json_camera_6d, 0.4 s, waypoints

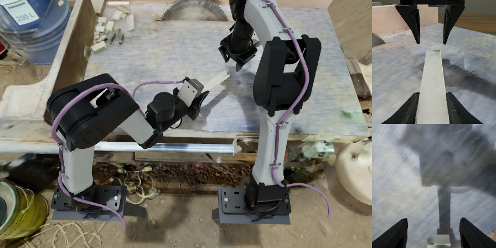R 164 -209 753, 0 39 92, 67 68 -29, 48. L 56 -108 711, 72 -57 40, 69 67 -29, 23. Camera 726, 0 -41 -91
{"right": {"position": [0.164, -0.209, 0.753], "rotation": [0.739, -0.620, 0.263, 0.674, 0.680, -0.290], "gripper": 0.048}, "left": {"position": [0.056, -0.108, 0.711], "rotation": [0.100, -0.484, -0.869, 0.687, 0.666, -0.292], "gripper": 0.023}}

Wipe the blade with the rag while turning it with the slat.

{"right": {"position": [0.158, -0.203, 0.749], "rotation": [0.726, -0.634, 0.267, 0.687, 0.663, -0.296], "gripper": 0.049}, "left": {"position": [0.007, -0.143, 0.662], "rotation": [0.076, -0.478, -0.875, 0.761, 0.594, -0.259], "gripper": 0.000}}
